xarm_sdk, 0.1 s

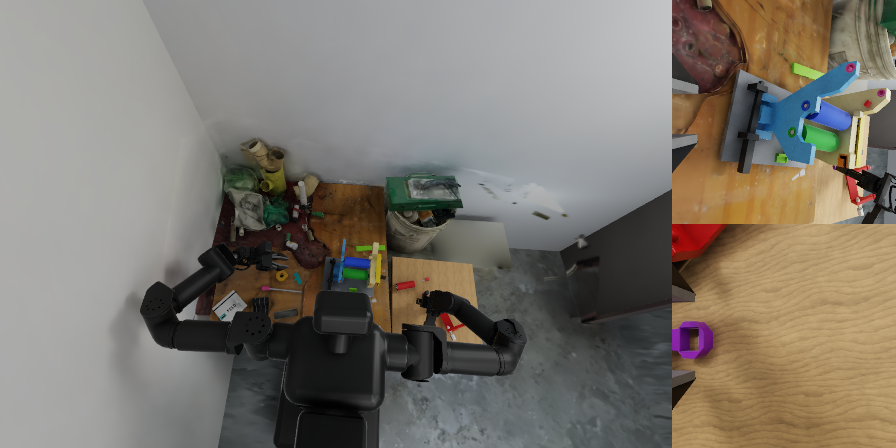R 278 -411 4, 22 -5 -97, 19 98 -1, 49. L 339 251 221, 15 -76 -63, -98 -20 0, 30. Camera -85 14 1424, 47 2 -88, 9 -100 2
right.set_servo_cartesian([277.5, -411.3, 3.7, -179.5, 13.3, 169.3])
right.set_gripper_position(393)
left.set_servo_cartesian([338.9, 251.0, 221.0, 179.9, -51.1, -78.5])
left.set_gripper_position(237)

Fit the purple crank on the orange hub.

right.set_servo_cartesian([278.6, -410.3, -4.1, -179.5, 13.3, 169.3])
right.set_gripper_position(395)
left.set_servo_cartesian([339.0, 251.1, 221.2, 180.0, -51.1, -78.6])
left.set_gripper_position(242)
